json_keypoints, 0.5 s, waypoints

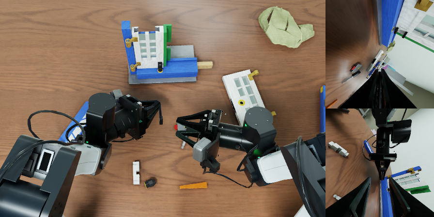R 270 -8 123, 23 96 -15, 57 -1 82, 37. L 341 56 85, 56 -73 -40, 56 -2 82, 5. Camera 34 36 901, 34 0 -94, 0 -100 0
{"right": {"points": [241.5, -123.7, 140.8, 253.3, -8.0, 99.6, 285.8, -8.8, 146.6]}, "left": {"points": [273.8, 142.9, 132.8, 347.7, 55.4, 94.8, 333.7, 56.0, 74.3]}}

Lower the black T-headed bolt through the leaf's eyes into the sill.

{"right": {"points": [248.8, -111.5, 143.2, 261.6, 4.3, 102.4, 294.3, 3.0, 150.2]}, "left": {"points": [273.7, 142.6, 132.8, 346.2, 55.2, 92.9, 334.9, 55.7, 76.4]}}
